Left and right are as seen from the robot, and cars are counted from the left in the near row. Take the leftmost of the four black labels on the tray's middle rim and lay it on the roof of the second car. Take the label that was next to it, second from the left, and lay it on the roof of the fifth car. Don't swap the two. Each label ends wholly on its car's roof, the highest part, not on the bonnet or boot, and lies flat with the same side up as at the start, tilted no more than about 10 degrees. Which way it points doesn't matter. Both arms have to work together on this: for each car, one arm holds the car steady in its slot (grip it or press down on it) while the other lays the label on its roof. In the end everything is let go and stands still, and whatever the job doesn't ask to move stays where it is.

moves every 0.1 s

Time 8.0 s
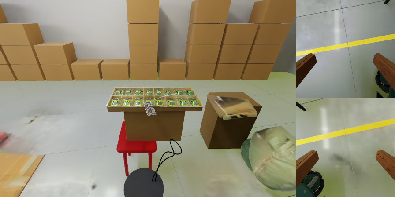C529 R601733274498595531600504497074e610636180 L394733258499594533600501500072e391631164 E500529

R505496496500498500500 L497497499500501500500 B500500502
R511492494500496500500 L497495497501502499500
R520486488499494499500e541489492 L494492497501503499500
R526481483499492498500e554483489 L492489495501504500500
R535475477499489498500 L488485495502505500500
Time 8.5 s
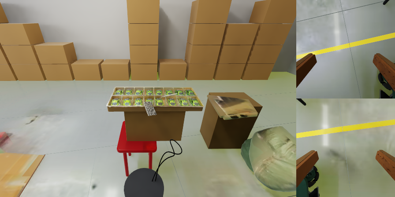C529 R610726267495596529600503507074e628629175 L390728257500594535600502494072e383628162 E500529

R538471474499487498500 L486483493502506499500
R541467472499487498500e568457486 L483478494502508499500
R541465471499486498500e574446492 L481475494502508500500
R541464471499484497500 L479473494503508500500
R538463471498485498500 L479472494503509499500
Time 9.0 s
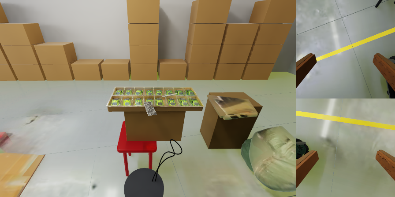C529 R630707251490597524594502534074e660603168 L380715256507591540598501479072e363617157 E500529

R536460471499485499500e563419510 L479471495502509500500
R535458472499484498500e556410517 L480470496502508500500
R531456471499483498500 L481470497502507499500
R526453473500483499500 L481469498502507500500
R517450474500483500500 L483468500502506500500
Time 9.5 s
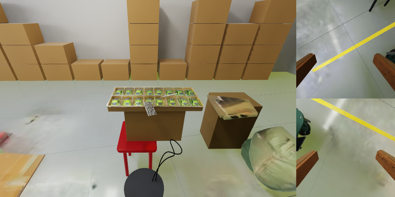C529 R645682237483596521580501560074e684557175 L369697256514589543594502465072e342598158 E500529

R509447476500482500500e511411527 L484469501502505499500
R494447482501483501500e502424522 L486468503501505499500
R482448486501484503500 L487468503500504500500
R471454494502488503500 L489468506501503500500
R463459501503490503500 L491467508
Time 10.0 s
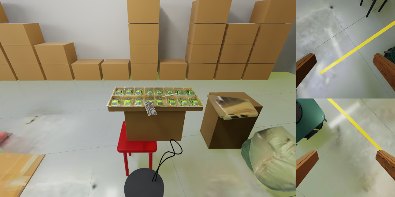C529 R635653232474595519558500581074e684523184 L362678261518587545591503459072e329579163 E500529

R457464509503492505500 L493467510
R454469512503494505500 L495468512500500499500
R450472515504495505500 L498469514500499499500
R448475517504497505500 L500469516499497499500
R447478519504497505500e514524531 L503470519499496499500
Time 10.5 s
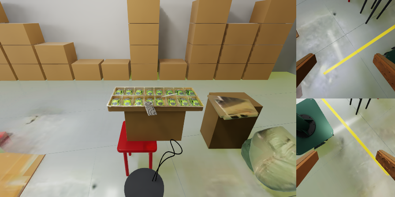C529 R609637240464591523551499586074e685524192 L360660270518587545592501461072e323569169 E500529

R445479521504497506500e515529551 L504471520499495499500
R445482520504497505500 L506471523499494499500
R444483521505497505500 L508472524498494499500
R443484521504497505460 L511473525498493499460
R444486520504497505460 L511474526499492499460
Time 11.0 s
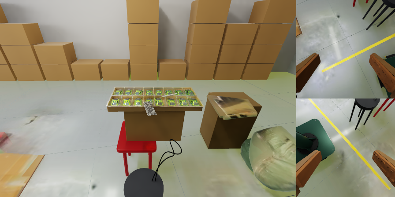C529 R580628252456585529551497586060e682539239 L364645282514589544596498474056e318569184 E500529

R442487519504496506460 L513475526498492499460
R442488519503497505460e435521596 L515476526497491499465
R442488520503498505460e427512582 L516478527498491499477
R442488521504498505469 L516479527498491500488
R442489523504499505479 L518480527497490500500
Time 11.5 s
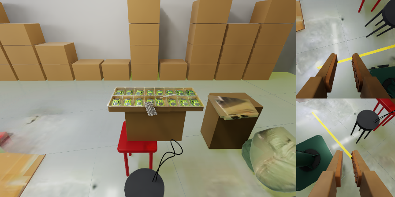C529 R549621264448579533550497586005e649549283 L373632297507590542600495492018e314560211 E500529

R442490523504500506490 L519481528497490499500
R443490523504500506500 L519482528497490500500
R443490523504500505500e444486521 L519483527496490500500
R443490525504501505500e446485517 L520484527496490500500
R444490525505501505500 L519484528497489500500
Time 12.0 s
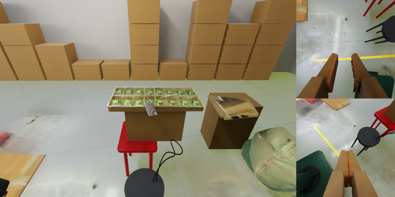C529 R519617276442572539553497585000e619547296 L383623311500593536599495515016e322539242 E500529

R444491525504501505500 L520486527496489499500e528468543
R444492525503501505500 L521486527496488499500e531470540
R444492526504502506500 L521488526496488500500
R444493525504502505500 L521488526496489500500
R444493525503502505500 L521489526496489500500
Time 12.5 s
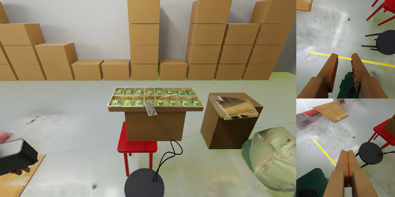C529 R489613290438564545556497583000e597547298 L394615326494596528593495537016e340523262 E500529

R444493525503502505500 L521489526496489500500
R445494525503502505500 L522490525497488499500
R445494525503503505500 L522491525497488499500
R445494525503503505500e458499491 L521492524496489500500
R444494525503502505500e458497489 L521492524496489500500
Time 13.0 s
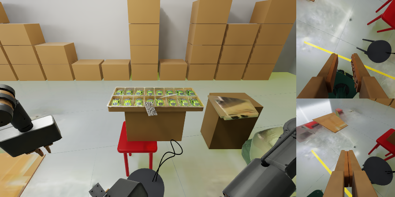C529 R459611303434556551561499579000e576551295 L406609340490598520582497557016e360515275 E500529

R446494526504502505500 L518493522496489499500
R448494525503503505500 L516495519497490499500
R456496521502503504500 L514497515498493499500
R462496517502502503500e469498485 L511498512498494500500
R473497513502501502500e475493487 L507499509498495500500
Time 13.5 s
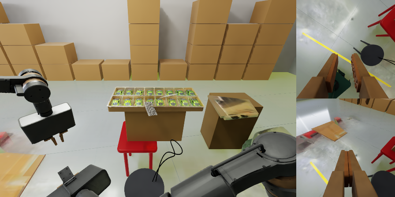C529 R436610314433549556564501577000e558553289 L413606349488598514573499569016e374515282 E500529

R481496510502500502500 L506499507498496499500
R490498506 L503501503
R498498503 L500502500
R500499501 L499502500
L499502500
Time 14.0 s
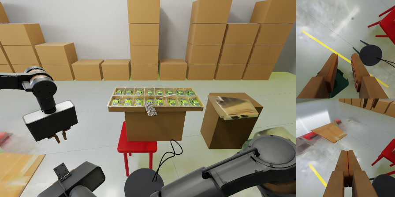C529 R432609316433547557565501576000e554553287 L415605351489599512570499571016e377516284 E500529

R499499502 L498502500
R499498502 L498501500
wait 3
B503504497
B506509493
B509512490
